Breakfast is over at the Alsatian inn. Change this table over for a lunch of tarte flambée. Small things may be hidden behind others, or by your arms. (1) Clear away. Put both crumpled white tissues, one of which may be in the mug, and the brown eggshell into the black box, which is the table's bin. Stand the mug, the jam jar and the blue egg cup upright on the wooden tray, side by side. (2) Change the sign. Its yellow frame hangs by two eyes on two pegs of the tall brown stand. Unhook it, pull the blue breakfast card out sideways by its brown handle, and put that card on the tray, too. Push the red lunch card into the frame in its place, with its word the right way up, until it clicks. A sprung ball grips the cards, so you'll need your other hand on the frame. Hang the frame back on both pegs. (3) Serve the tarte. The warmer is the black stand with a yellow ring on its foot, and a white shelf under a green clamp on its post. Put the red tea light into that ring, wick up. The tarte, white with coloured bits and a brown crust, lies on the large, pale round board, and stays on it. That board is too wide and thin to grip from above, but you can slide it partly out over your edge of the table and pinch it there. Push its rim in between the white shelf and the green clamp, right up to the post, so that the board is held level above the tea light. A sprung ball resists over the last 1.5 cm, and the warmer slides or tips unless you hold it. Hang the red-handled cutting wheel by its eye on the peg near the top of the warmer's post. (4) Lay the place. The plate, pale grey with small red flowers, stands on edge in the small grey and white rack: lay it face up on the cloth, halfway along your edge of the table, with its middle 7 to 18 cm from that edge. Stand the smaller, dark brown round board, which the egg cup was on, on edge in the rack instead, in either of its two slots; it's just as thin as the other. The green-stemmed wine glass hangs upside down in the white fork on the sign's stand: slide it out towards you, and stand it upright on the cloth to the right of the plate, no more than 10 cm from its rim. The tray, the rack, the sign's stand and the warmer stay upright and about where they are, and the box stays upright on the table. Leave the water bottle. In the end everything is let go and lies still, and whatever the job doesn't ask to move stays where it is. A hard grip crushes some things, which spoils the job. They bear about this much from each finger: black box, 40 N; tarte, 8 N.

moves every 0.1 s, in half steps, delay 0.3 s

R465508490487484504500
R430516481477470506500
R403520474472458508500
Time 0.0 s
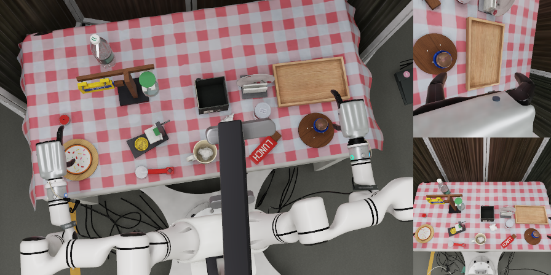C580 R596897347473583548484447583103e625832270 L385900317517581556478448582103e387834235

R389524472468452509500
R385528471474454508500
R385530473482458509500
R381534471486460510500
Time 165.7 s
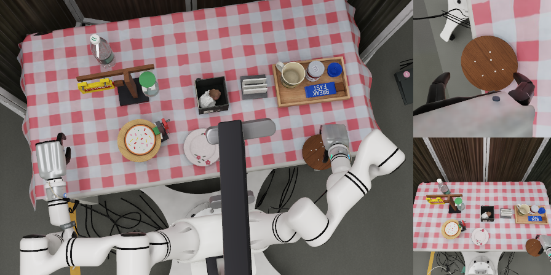C580 R595931320486593466508535593097e608816299 L385900316517581556478448583025e387833236

R505470493483558528500
R511476492483560528500
R513476494484560526500
R511480492486560526500
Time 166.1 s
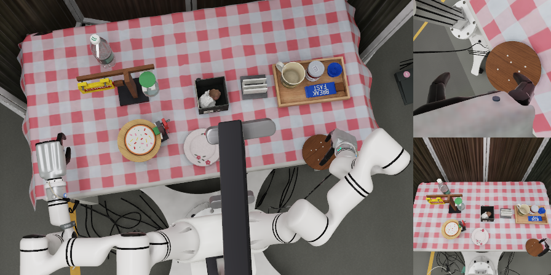C580 R595925315452580464536555575097e605801295 L385900316517581556478448583025e387833236

R512484490487560528500
R513490484489562529500
R513492484492562527500
R513498482496562528500
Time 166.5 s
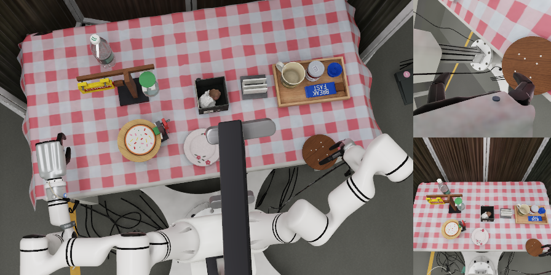C580 R596922312427565479549571550098e605795291 L385900316517581556478448583025e387833236

R513500482497564528500
R513504480499566528500
R511506482502564527500
R511514480502566527500
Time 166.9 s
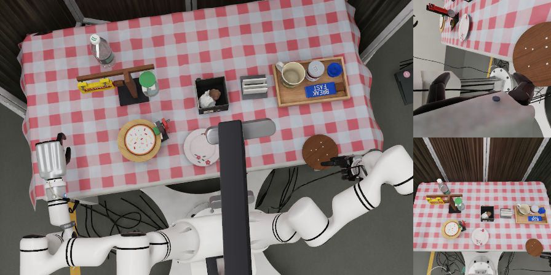C580 R597922306412544518547586518098e613797281 L385900316517581556478448583025e387833236

R509518479503566529500
R511530480504566527500
R511538480504566525500
R509558483508566526500
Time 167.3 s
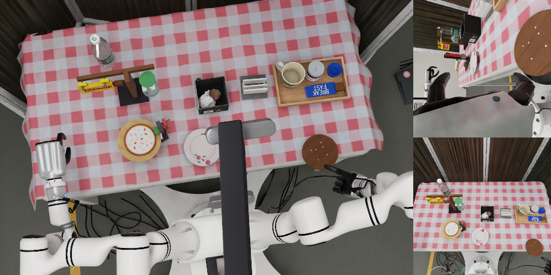C580 R598924301423526558531595500098e621805265 L385900316517581556478448583025e387833236

R512576486510568524500
R511592492511564520500
R511600498512558516500
R506580513508542511500
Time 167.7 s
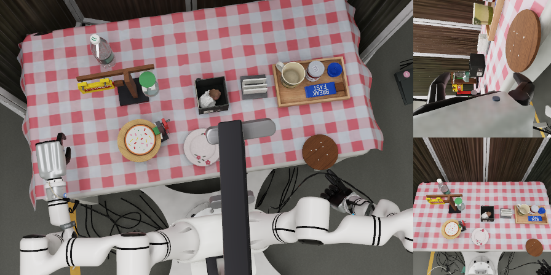C580 R599935297454510588511599495098e624823245 L385900316517581556478448583025e387833236

R504556527505530507500
R506528523504516503500
R505512505
R511504498
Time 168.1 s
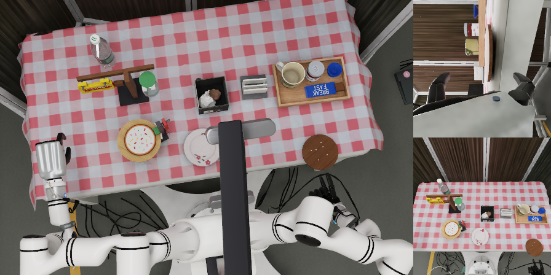C580 R599949298481501598501600499098e620843230 L385900316517581556478448583025e387833236

R511502498
R511504498
R508504499
R506502499
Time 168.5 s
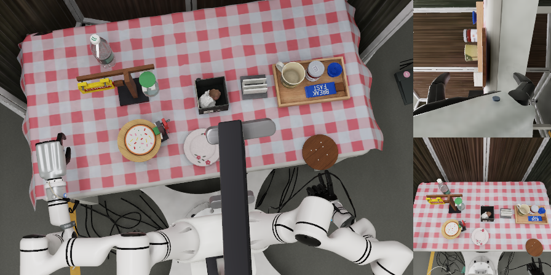C580 R598951300485499599499600501098e618847229 L385900316517581556478448583025e387833236

hold
hold
hold
R498500510500500500460
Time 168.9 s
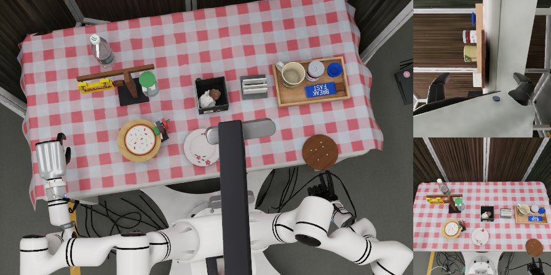C580 R599952300486500599500600500098e618847229 L385900316517581556478448583026e387833236

R496500522500500500460
R496500528500498500471
R494500527500498500489
R494500521
R495500519
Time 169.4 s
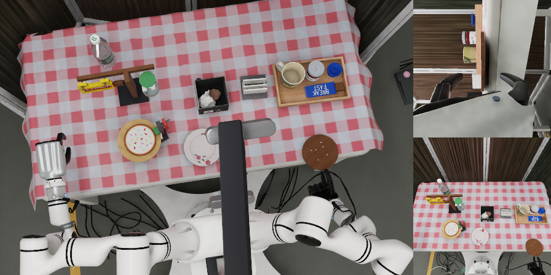C580 R599952303486500599500600500053e619848231 L385900316517581556478448583026e387833236

R495500515
R496500513
R497500508
R497500504
